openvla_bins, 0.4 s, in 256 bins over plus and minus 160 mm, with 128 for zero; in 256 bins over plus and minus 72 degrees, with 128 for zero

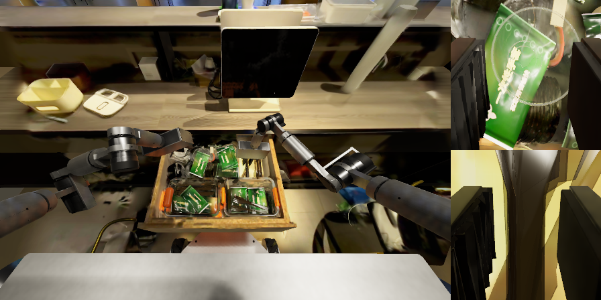R 115 66 824, -9 53 84, 100 5 7, 24. L -164 -12 629, 23 8 97, 93 -32 -19, 30. Base. Head 0 57. Camera 585, 0 -54 -84

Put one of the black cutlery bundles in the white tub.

132 141 139 127 128 128 45 128 128 128 128 128 128 100 128 128 128 128 128
